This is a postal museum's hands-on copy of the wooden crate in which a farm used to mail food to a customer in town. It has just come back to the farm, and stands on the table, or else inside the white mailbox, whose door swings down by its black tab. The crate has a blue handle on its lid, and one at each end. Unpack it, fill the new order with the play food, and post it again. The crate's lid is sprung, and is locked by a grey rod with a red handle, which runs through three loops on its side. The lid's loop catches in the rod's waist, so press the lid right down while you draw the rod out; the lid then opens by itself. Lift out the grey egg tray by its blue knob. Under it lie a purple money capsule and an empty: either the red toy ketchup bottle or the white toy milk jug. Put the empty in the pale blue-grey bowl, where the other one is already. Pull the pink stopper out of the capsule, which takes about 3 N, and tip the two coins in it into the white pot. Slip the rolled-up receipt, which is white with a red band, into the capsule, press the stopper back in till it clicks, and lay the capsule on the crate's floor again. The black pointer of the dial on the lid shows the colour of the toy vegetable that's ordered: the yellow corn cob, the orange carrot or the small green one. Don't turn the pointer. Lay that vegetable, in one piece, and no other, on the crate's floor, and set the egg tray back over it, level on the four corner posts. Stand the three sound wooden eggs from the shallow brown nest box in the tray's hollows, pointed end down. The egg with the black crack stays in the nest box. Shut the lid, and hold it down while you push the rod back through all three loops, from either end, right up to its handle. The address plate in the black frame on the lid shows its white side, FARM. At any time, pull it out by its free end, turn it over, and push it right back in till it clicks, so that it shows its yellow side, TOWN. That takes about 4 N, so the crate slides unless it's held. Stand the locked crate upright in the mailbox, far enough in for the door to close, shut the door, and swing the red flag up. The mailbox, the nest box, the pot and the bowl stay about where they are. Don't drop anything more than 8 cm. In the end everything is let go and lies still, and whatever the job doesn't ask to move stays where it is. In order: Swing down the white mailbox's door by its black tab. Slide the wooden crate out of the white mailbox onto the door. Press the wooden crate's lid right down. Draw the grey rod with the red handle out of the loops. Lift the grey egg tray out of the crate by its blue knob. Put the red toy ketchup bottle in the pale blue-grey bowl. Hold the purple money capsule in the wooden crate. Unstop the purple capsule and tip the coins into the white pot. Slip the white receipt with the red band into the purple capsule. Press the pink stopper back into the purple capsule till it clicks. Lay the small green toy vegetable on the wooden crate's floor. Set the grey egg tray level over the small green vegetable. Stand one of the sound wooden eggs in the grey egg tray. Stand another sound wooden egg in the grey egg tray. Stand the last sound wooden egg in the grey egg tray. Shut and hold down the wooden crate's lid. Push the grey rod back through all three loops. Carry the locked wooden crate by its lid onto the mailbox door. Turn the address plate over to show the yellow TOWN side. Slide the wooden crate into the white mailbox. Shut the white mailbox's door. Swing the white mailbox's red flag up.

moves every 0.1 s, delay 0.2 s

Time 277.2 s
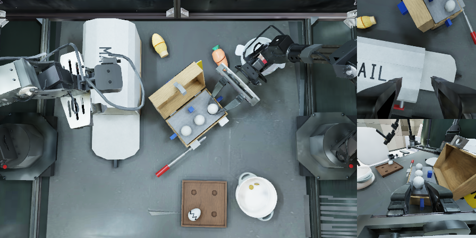C583 R526693280430517430429500571030 L457656283530595504482501598041

R500503498
R500502498
R500502498
R500502498
R500502498
R500501498
R500501498
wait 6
R500500499500500499514
R500500499500500499514
R500500498500500499512
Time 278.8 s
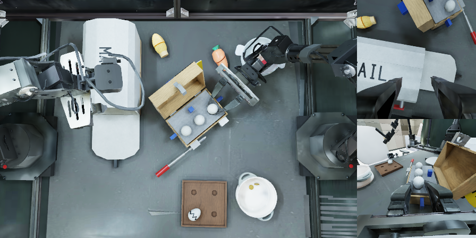C583 R526694281430518431430500571030 L457656283530595504482501598041

hold
R500499498
R500499498
R500499498
R502489501
R505478503
R506470504
